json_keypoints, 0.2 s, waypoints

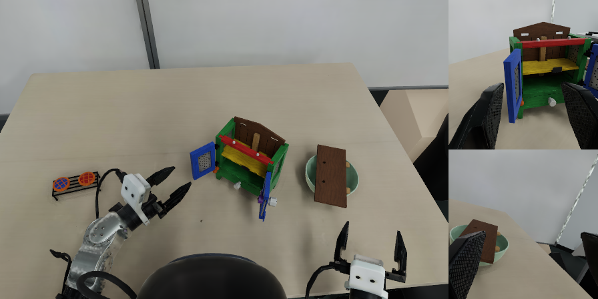R 238 -286 156, 92 -32 22, -38 -86 33, 80. L 352 76 165, 69 -72 8, -72 -69 0, 49. Camera 19 2 671, 63 -3 -78, -2 -100 2
{"right": {"points": [127.5, -247.9, 129.2, 257.0, -243.4, 139.2, 219.1, -329.4, 172.4]}, "left": {"points": [269.7, 162.9, 154.7, 327.4, 52.6, 164.9, 377.2, 100.2, 164.8]}}

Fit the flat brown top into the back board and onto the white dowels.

{"right": {"points": [136.5, -236.2, 139.4, 266.6, -236.5, 139.8, 227.3, -327.2, 159.3]}, "left": {"points": [269.8, 162.9, 154.8, 327.1, 52.3, 165.0, 377.7, 100.5, 164.8]}}
